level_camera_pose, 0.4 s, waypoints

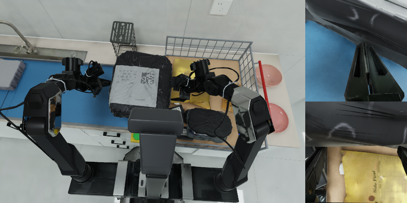R 96 741 394, -66 71 25, 9 -26 96, 86. L -203 729 421, 72 61 33, 43 -1 -90, 0. Camera 936, 0 91 41, 100 0 0
R524685349434571525509474596086 L449682355572561533543499410000

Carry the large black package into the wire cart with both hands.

R540669352427563525505469595087 L480667358578556528534498406000
